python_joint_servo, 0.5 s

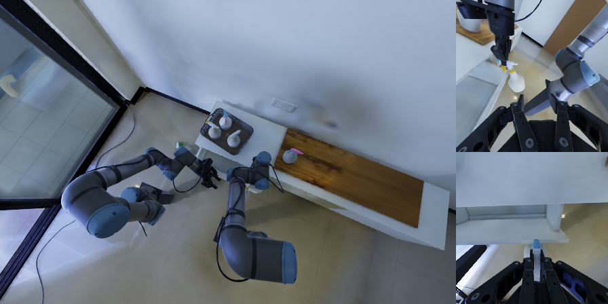R joints -74 -96 -125 -67 97 17, 369 -310 479, -31 2 -95, -5 -100 0, 14. L joints -103 -94 -138 -47 31 63, 260 -123 567, -26 -84 -48, -85 -4 53, 60. Camera 205 -219 1640, 24 10 -96, 37 -93 0
right.servo_j([-1.297, -1.681, -2.184, -1.167, 1.692, 0.298])
right.gripper.move(0.014)
left.servo_j([-1.790, -1.635, -2.415, -0.813, 0.542, 1.094])
left.gripper.move(0.060)

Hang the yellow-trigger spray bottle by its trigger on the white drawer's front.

right.servo_j([-1.264, -1.642, -2.327, -0.941, 1.656, 0.342])
right.gripper.move(0.000)
